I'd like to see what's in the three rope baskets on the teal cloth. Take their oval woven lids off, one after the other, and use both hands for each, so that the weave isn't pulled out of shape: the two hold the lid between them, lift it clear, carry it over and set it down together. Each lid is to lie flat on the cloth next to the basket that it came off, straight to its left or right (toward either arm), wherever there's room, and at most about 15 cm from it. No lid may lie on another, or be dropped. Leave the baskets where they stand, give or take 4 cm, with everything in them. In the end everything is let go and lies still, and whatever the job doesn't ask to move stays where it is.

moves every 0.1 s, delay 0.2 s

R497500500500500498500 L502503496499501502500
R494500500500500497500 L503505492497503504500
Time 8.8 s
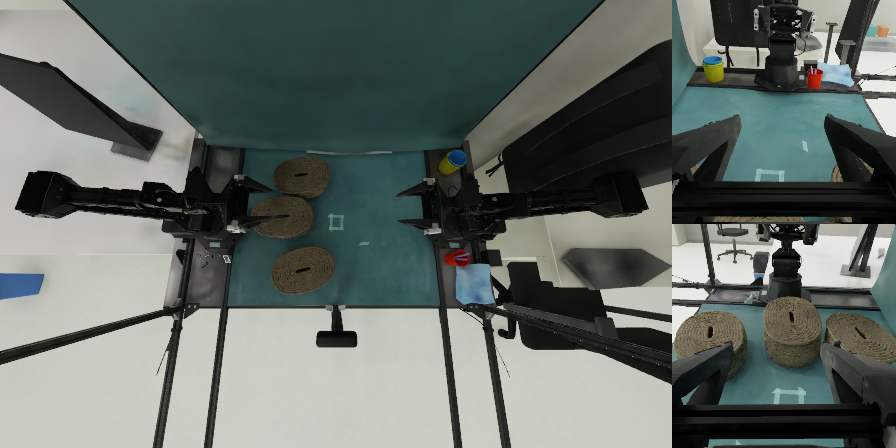C578 R545626286401511498498496600066 L461620286600506500500495400066

R487500499500500493500 L506510484494506508500
R482497498500499492500 L508512477492508511500
R478498496500499490500 L510512471492509514500
R475498495500498489500 L509512468491509515500
R474500493500498487500 L507514467491508516500
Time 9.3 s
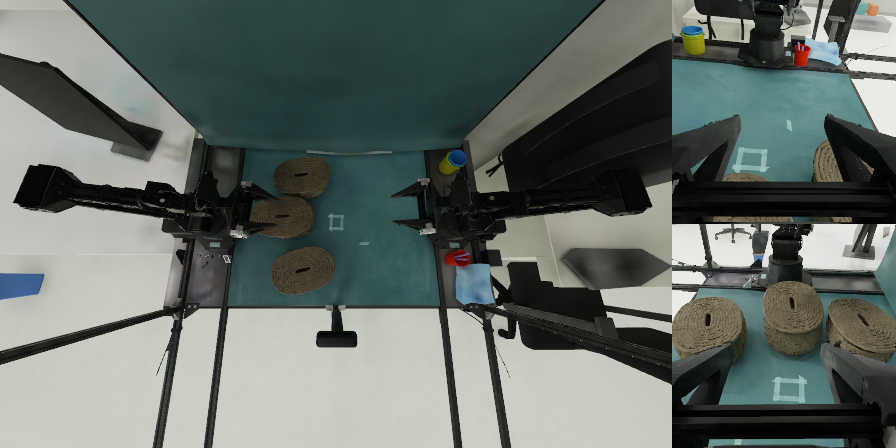C578 R541628285402522498497496600066 L463628280597521492494487401066

R473500492500498487500 L506514467491507517500
R473501490500497487500 L504514466493506517500
R473502489500497487500 L502515466494506518500
R472504487500497486500 L498515466497506518500
R472504485500497486500 L497515467497504519500
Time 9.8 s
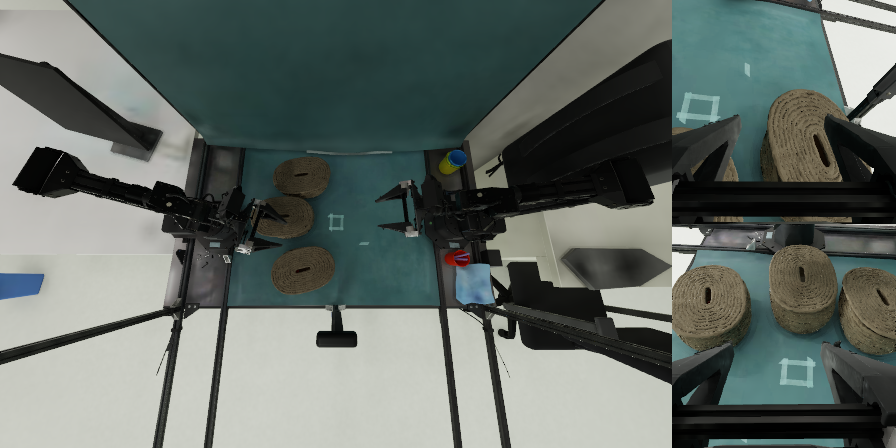C578 R530633282410544495494498600066 L464639266586547478491471405066

R473506483500497486500 L494516467498503519500
R473508482501496486500 L493516468500502519500
R473511480501496485500 L490516468502501519500
R474512479501496485500 L488516469503500519500
R476514475502495484500 L486515471505499517500
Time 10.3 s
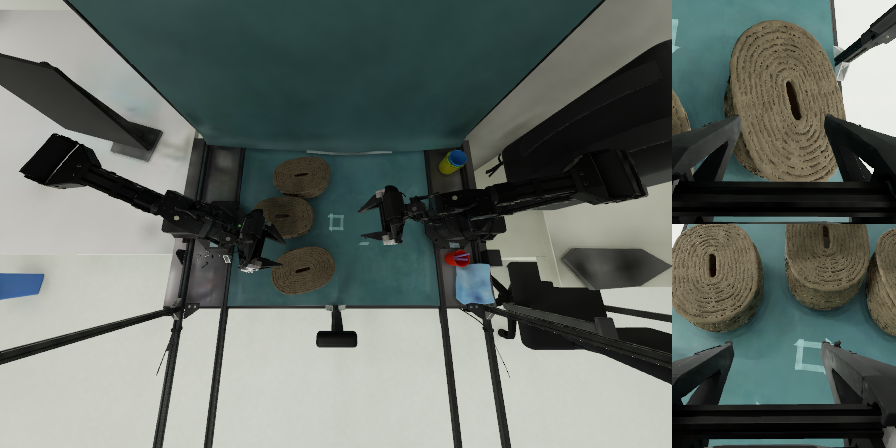C578 R518641275427568492488499599066 L460651251562574475501467406066

R477515473502495484500 L485514473506498516500
R483506480501497490500 L490507481504499510500
R485507480501497491500 L490505483505498509500
R485511477501496489500 L488506483507496510500
R487509479502496490500 L488505483507497508500
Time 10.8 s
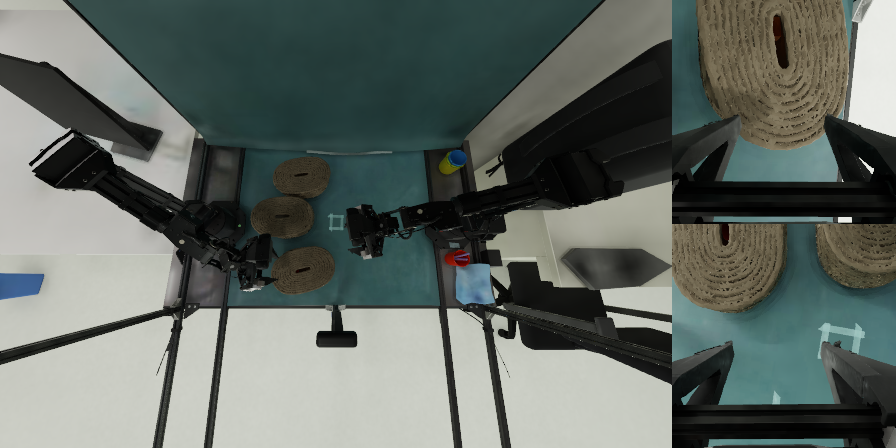C578 R512650266444582490484500599066 L454659243545587483511475404066

R490508478502496491500 L488503484507497506500
R490507479502497492500 L490501487507496505500
R491506479501497492500 L490501488507497504500
R492503481501497494500 L492500489506497503500
R494496489 L497496492503498501500
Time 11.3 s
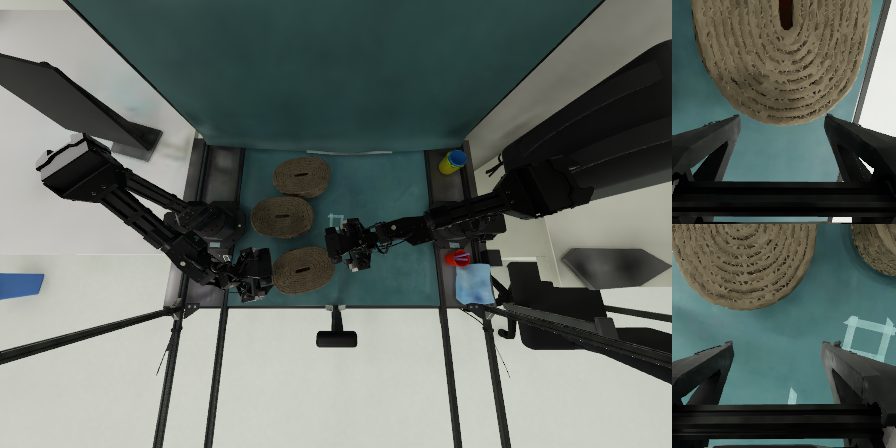C578 R508660258462592491479501598066 L447664238534594497520490403066

R495494490500499499500 L498495493502499500500
R496494491500499499500 L499494494502499499500
R496494490500499499500 L498495494503499499500
R496493490500498500500 L498495494502499499500
R496492491500499500500 L499495494502499499500
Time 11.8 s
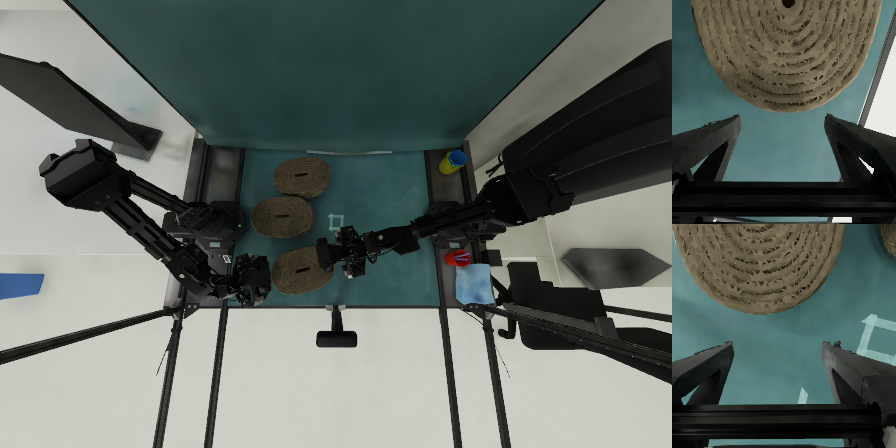C578 R507664254470595492477501597066 L444666236530595505523497403066

R496491491500499500500 L499494494501499499500
R496492491500499500500 L499494494501499499500
R496491492 L499494495
R496488494 L501493495
R496486497499499503500 L502493496
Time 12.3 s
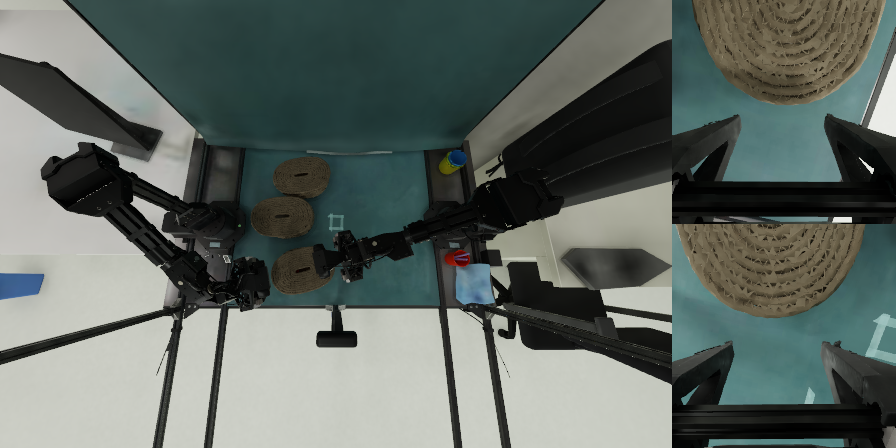C578 R507667251474596493476501597066 L443667235529595509525501403066

R496485497499499503500 L503492496
R496486498499499503500 L503492496
R496485498499499503500 L502492497
R498488498 L502494497
R498490499 L501495498
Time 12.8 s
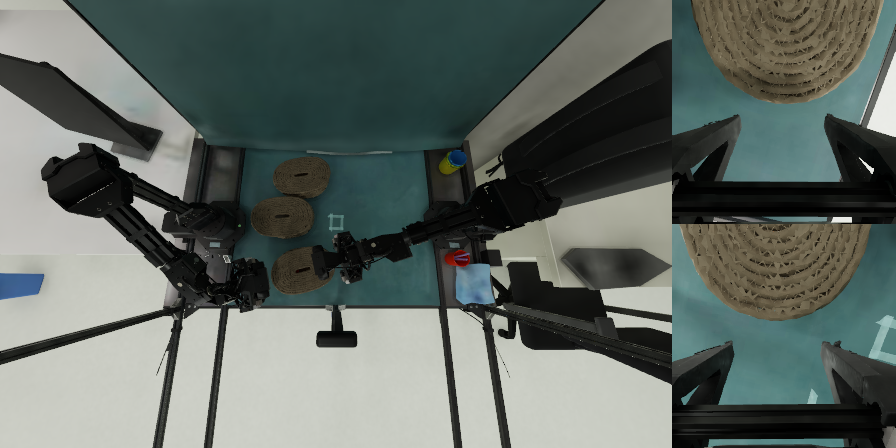C578 R507666251474596492476501597066 L443666234530595509525501403066

R499490499 L501496499
R499492499 L501496499
R500496500 L500498500
hold
hold
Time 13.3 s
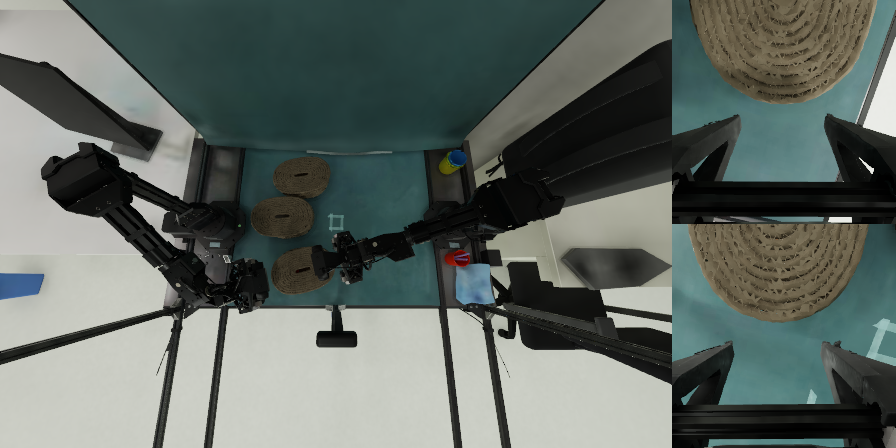C578 R506664250472596492475501597066 L443665234531595508525500403066

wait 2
R499514500 L499514500501499500500
R497525500 L498524500
R499529501 L497526501
R502533501 L497526503502501502500
R503532502502500497500 L497525504502500502500
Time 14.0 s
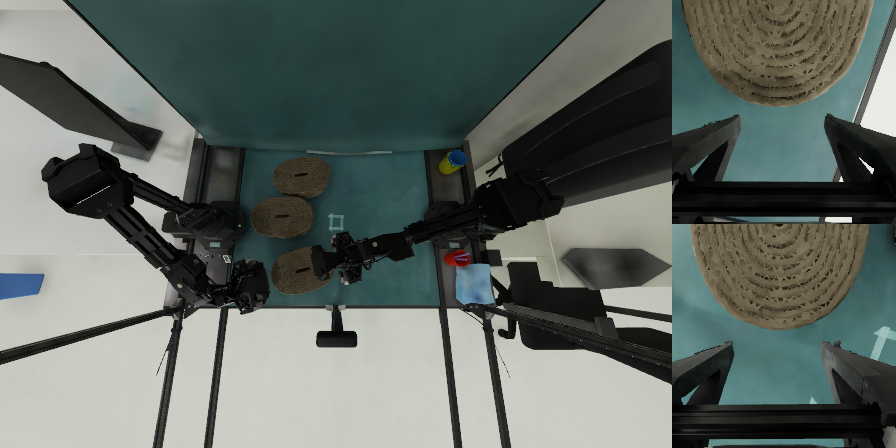C578 R504666250469595491475502597066 L444669233532594507526498403066

R503532502502500497500 L497524505503500502500
R504527502501500497500 L497520505503500502500
R501520501501500497500 L500514506503500502500
R499516500501500497500 L503510507
R497513500501500497494 L505508508502500501493
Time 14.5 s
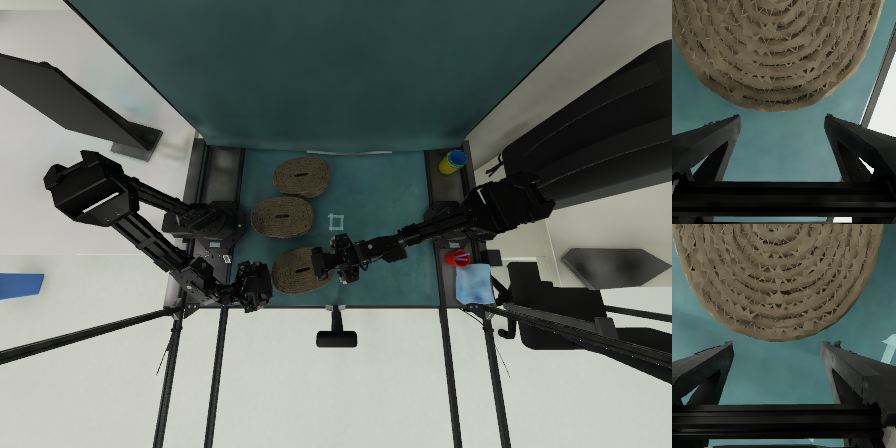C578 R504673250470595491475501597066 L444675232532595507525498403066

R494509499501500498494 L507507508502499501493
R492507499 L508506509
R495508500 L506506507
R497507500501500498483 L504505506501499502484
R498506501501500498484 L504503504501500501484
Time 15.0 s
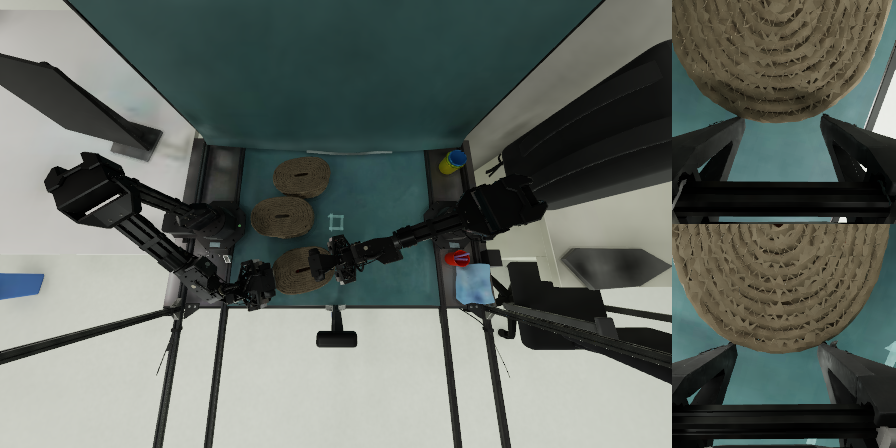C578 R501673249470595491475501597061 L446675234531595508526499403060

R499506501501500498491 L503503503501499501491
R499507501 L503503503
R499507501 L504503503
R498507501 L503503503
R498507501 L504503503
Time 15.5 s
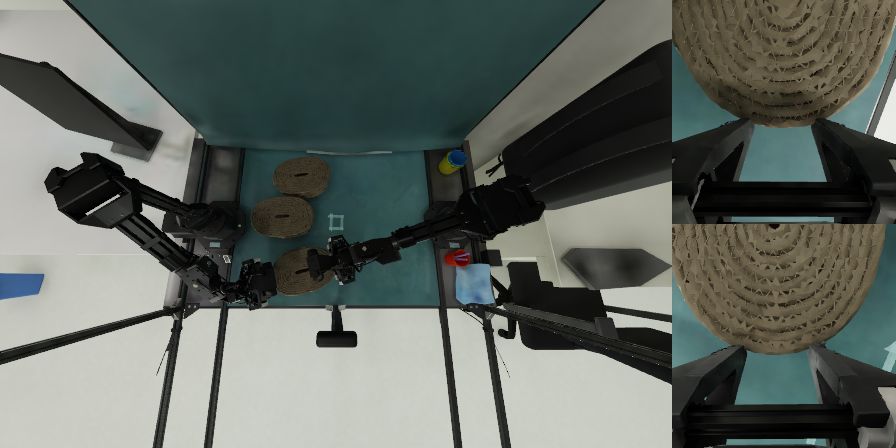C578 R501673249471595492474501597046 L446676234531595508525500403045

R499506501 L503503503
R499506501 L503502504
R499506501 L504501503
R499505500 L503501503
R499504500 L503501503
R498504500 L503501503
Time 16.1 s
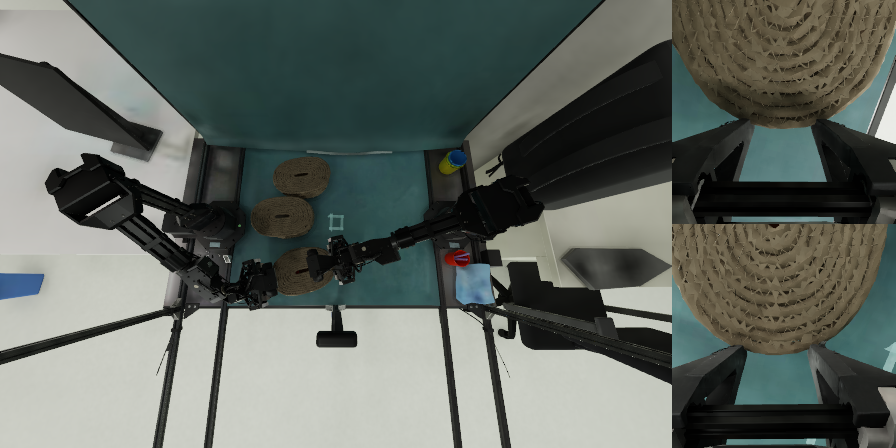C578 R501674249472596492474501597046 L446676234530595508525500403045

R498501500 L503500503
L503501503
L503500503
R498498500 L505497503
R496495500 L506495504
R496487500 L505489503
R496481500 L505484503
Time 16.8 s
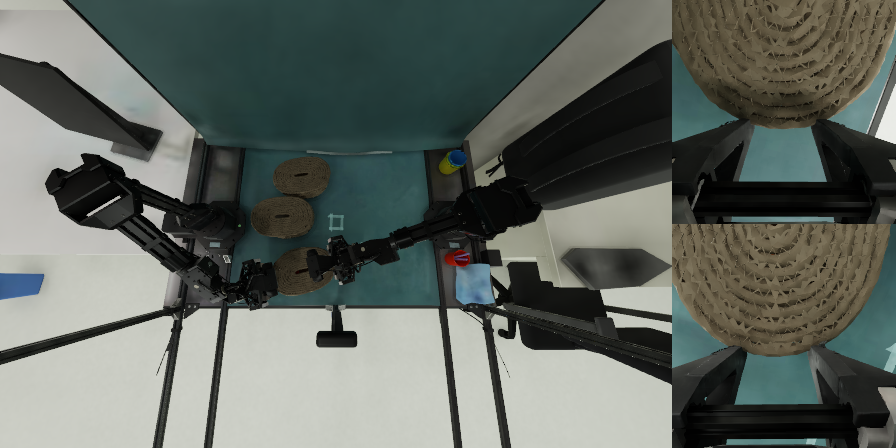C578 R501675249473596492474501597046 L446676234530595508525501403045

R497475500 L506477503
R497469500 L506473503
R497464499499501503500 L506472503
R497462499498500504500 L506472503
R497471499498500504500 L506480502
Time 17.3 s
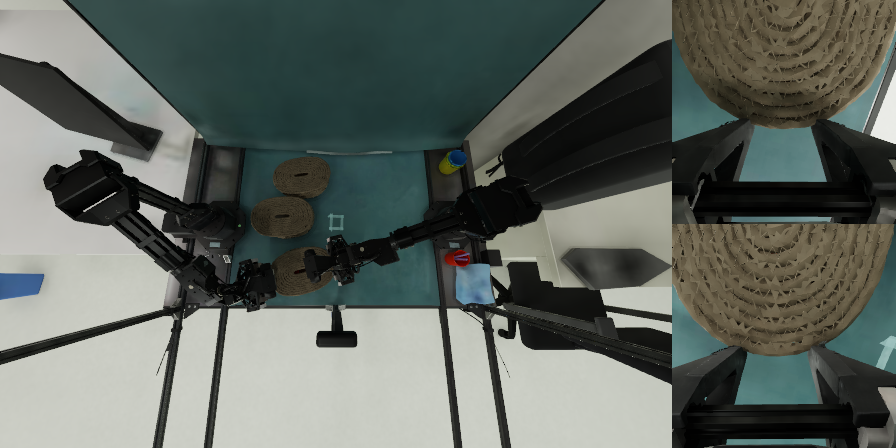C578 R501669249475597493474500597046 L446669234529595510525502403045

R497479499499500503500 L506488503
R496484500499500503500 L506493503
R497486500499500503500 L506494503
R497487500499500503500 L506494503
R497488500499500503500 L506494503
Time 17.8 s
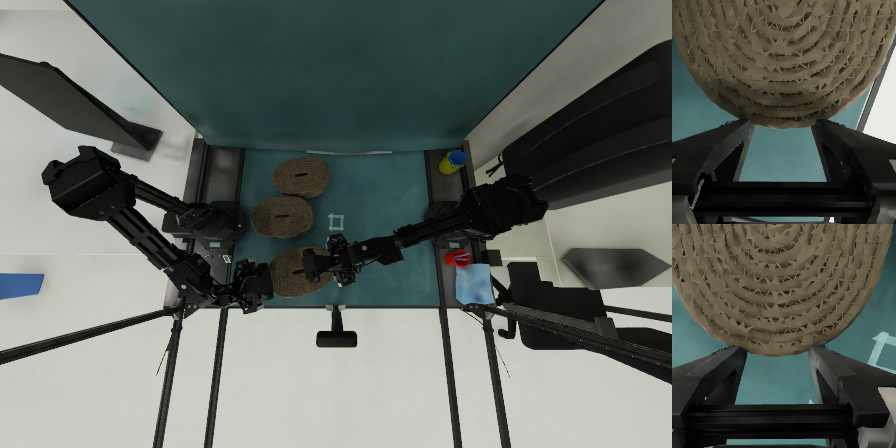C578 R501665249475597493474501597046 L446666234529595509525502403045

R497488500499500503500 L506494503
R497488500499500503500 L506494503
R504488500499501503500 L513493504499500498500
R511488500499501503500 L519493505
R525490499499502502500 L533493506499501499500
R535493499499503501500 L542495506499501500500
R540494498500504500500 L547496508499501501500
R541496499500504499500 L549495508499501501500
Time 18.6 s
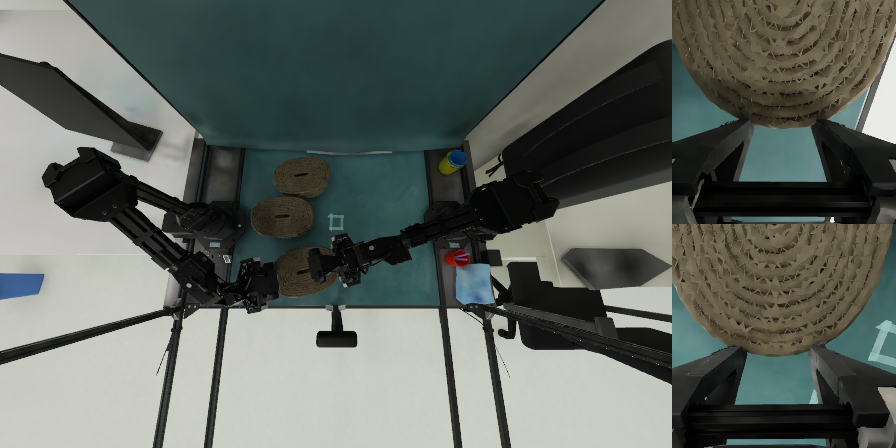C578 R509663248475597493476501597046 L453665235527596508522502402045

R540497500500503499500 L547495508499501500500
R540498501500503500500 L548495509499501500500
R541499502500503500500 L548495509498501500500
R541499501500504499500 L548494509498501500500
R541500502501504499500 L549493510499501500500
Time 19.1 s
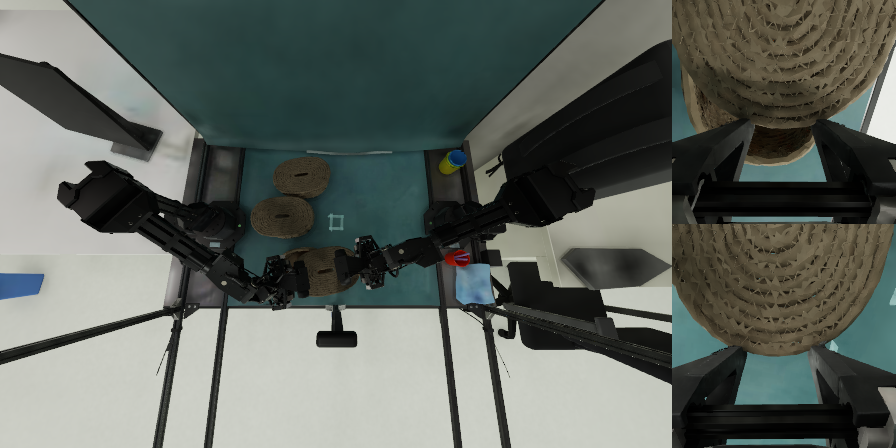C578 R529663247478597494481501598046 L472665237523597506516502401045

R542501502501504499500 L549492510499500500500
R542502503501503498500 L549492510498500500500
R542503504501503498500 L550492511498500500500
R543505504502504498500 L549492511498501500500
R542505504502504498500 L549491511
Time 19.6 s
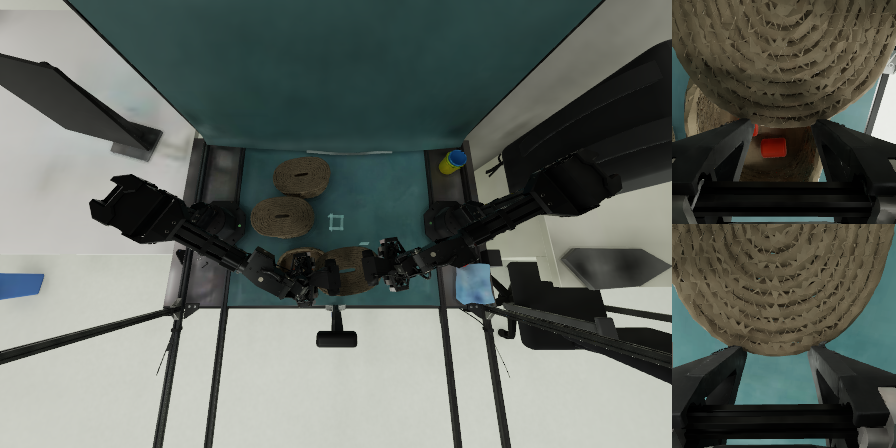C578 R547662246480598496486502599046 L489665238518598505511502401045

R542509504502503498500 L549494510499500498500
R541512505502502498500 L549496509
R540515506502502498500 L548497508498499498500
R537521506 L545502508498499498500
R534527506 L542507508498498497500
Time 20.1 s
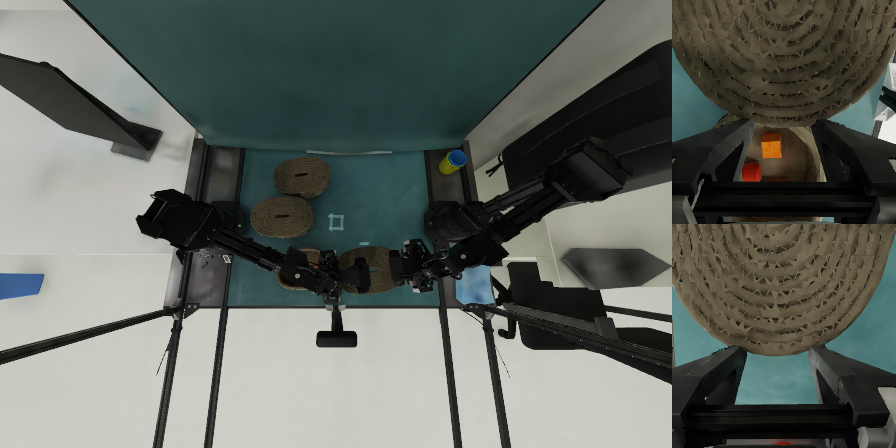C578 R564664246482598497489502599046 L506667239516599504509503400045

R532530506 L540509506498498496500
R525535506 L533513506498498496500
R520541507 L528517506499498496500
R516543507 L525519506499498496500
R511531508503500499500 L519508506498498496500
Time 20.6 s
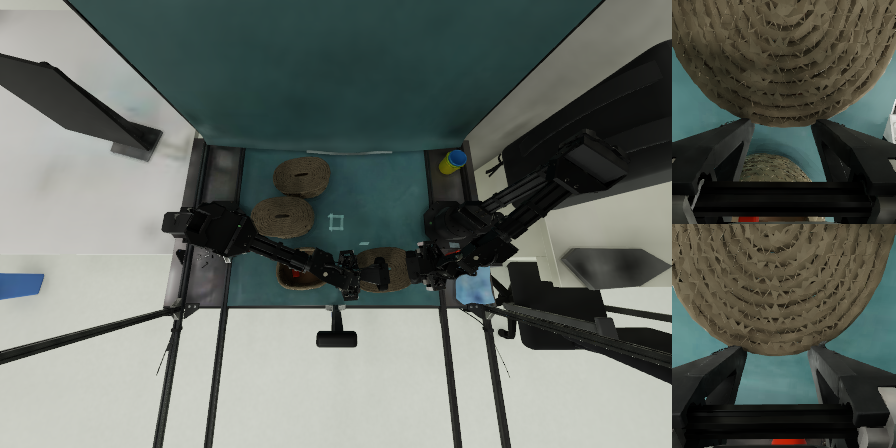C578 R577677246482598496490502600046 L518679240515599504508503400045

R508529508503500499500 L515505507498498495500
R506530508503500499500 L513505507498498495500
R505530508503500499500 L513507507499498496500
R504526509503500499500 L510507508499498497500
R503521509503501499500 L510502508499498496500
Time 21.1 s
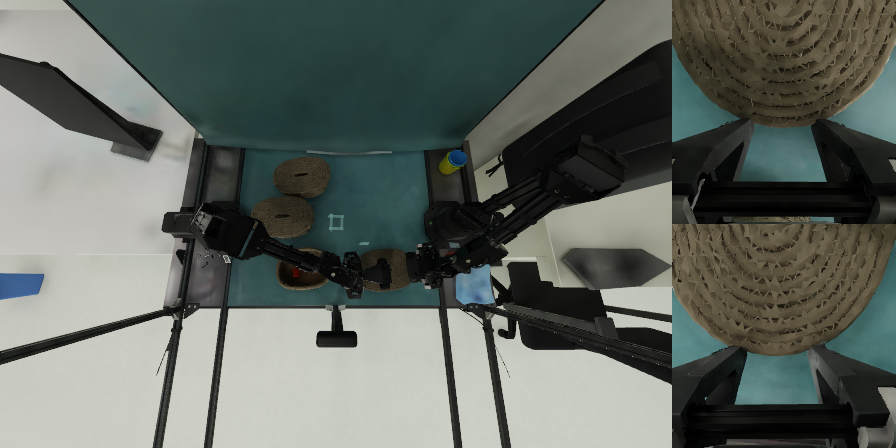C578 R579688245481598496490502599046 L521688239515599504508502400045

R503518510503501499500 L510499508498497496500
R502516510503501499500 L509498509499497496500
R502515510503501499500 L509498509499498496500
R502515510503501499500 L509497509499498496500
R503515510503501499500 L509497509499498496500
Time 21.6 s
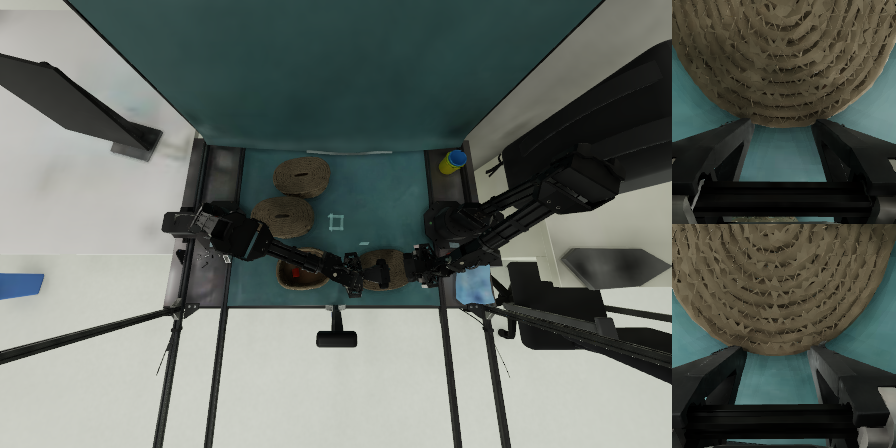C578 R579693245481598496490502599046 L521692239515599503508502400045

R503515510503501499500 L509497509499498496500
R503512510503501499500 L509494509499498496500
R503509510503501498500 L509492509499497496500
R502508510503501498500 L508491509499497496500
R503508510503501498500 L509490509499498496500
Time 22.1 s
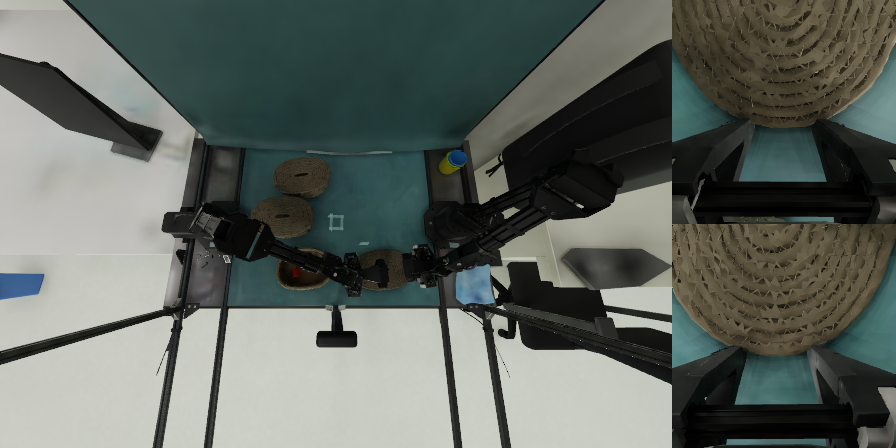C578 R579695245480598496490502599046 L521694239515599503508502400045

R503508510503501498500 L509489509499498496500
R503508510503501498500 L509489509499498496500
R503508510503501498500 L509489509499498496500
R503508510503501498500 L509489509499498496500
R503508510503501498500 L509489509499498496500
R509506511503501498500 L503491509499498496500
R515503512503501498500 L497493508499498496500
R513495512503501498513 L497483508499498497514
R511487512504500498513 L496474507500498499514
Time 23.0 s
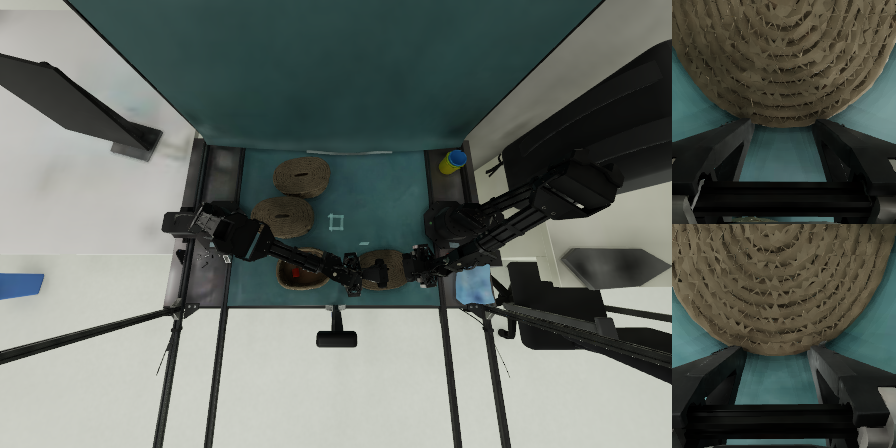C578 R580695245480598496491502600046 L521695239518598503508501400045

R502474514504500498516 L491456507499499499516
R495462515503500498510 L488439504498500497509
R480457519502502498505 L476431507498500496505
R470459524502503498500 L464432511498500497500
R466470525502503498500 L460446513498500497500
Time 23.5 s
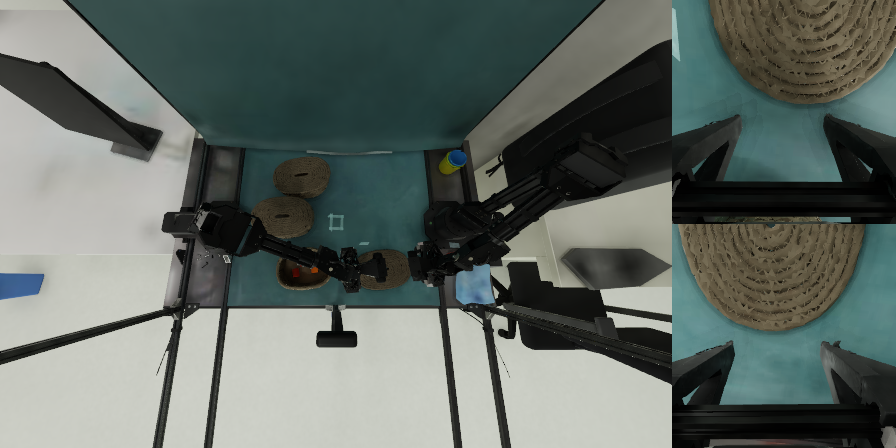C578 R577679249481598496488501599066 L515681245517599504511503401065

R468480523502503498500 L461459514498500497500
R469486520502502498500 L462468514
R480493515502502498500 L473475509
R479497515 L472479509499501497500
R475498516501501498500 L467481511499501497500
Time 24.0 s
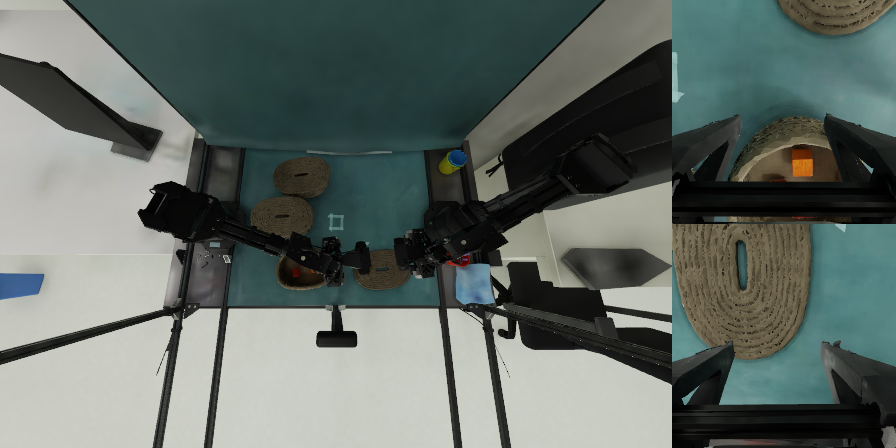C578 R563669256480598497490501600066 L502670251518598504511502401065

R469498520501501499500 L462480513499501496500
R479500516 L472484509499501496500
R478501515501502499500 L471487510499501496500
R474502515501501499500 L466489513499500497500
R467501520501502500500 L461488516499500496500
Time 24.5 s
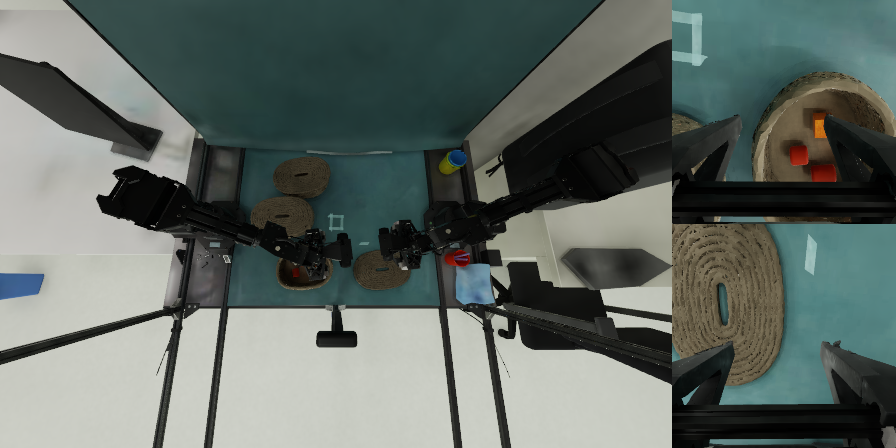C578 R550666262478597497489501599066 L488665257520598504510502401065

R477503515 L472490510499500497500
R477503514500501500500 L471493510499500497500
R473504515 L465495513
R467503519500501500500 L460495515499500497500
R477504516 L471496511499500497500
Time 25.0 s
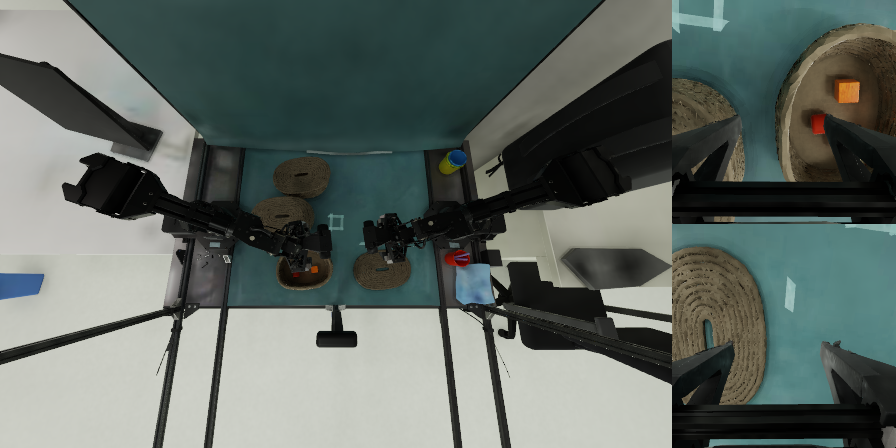C578 R539665267475597497488501599066 L477663262523597504510502401065

R477504515 L470498511
R472504515500501500500 L465499513499501498500
R467505518 L460499515499501497500
R478505515 L471500511
R478505515499502500500 L471502511
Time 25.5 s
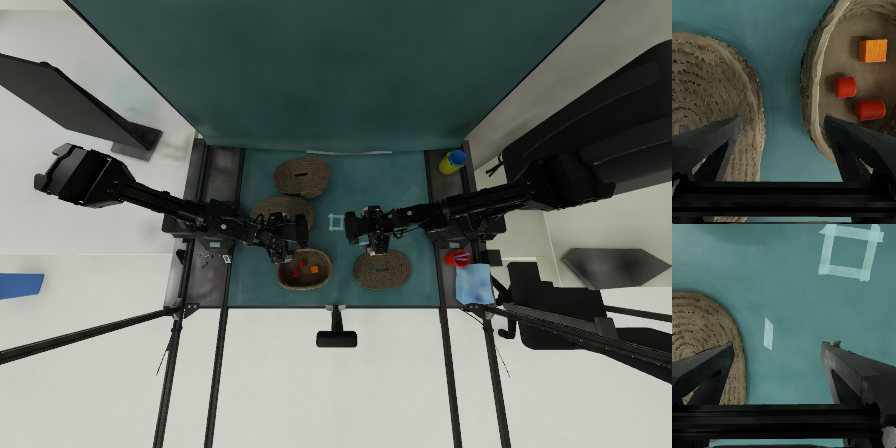C578 R525665274473596497489500599066 L463662269527596504510501401065

R473505516 L465503513
R467505519 L459504516500500499500
R477504515 L470504511
R478506515500501499500 L469505511
R473505515 L465506513
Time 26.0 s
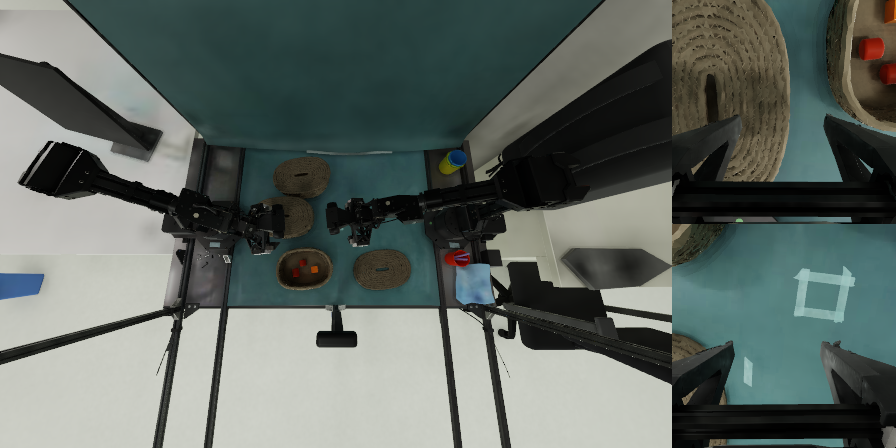C578 R512665280472596497491501600066 L450661275530595504510501401065

R468505518 L459507516500500500500
R478504515 L470507511
R478504516499502500500 L470508510
R476505515 L467508511
R475505515 L466508512
